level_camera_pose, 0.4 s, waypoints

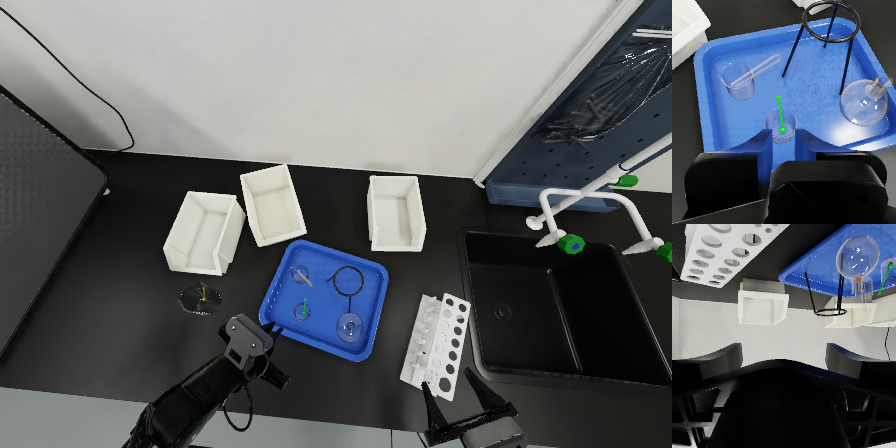R 221 557 -60, -23 41 88, -97 0 -25, 85. L -129 583 34, 41 71 57, 83 -3 -56, 15. Camera 776, 1 89 45, 100 -1 0
R555639235477541588403500475085 L468646258541571557583497444015

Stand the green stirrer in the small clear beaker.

done
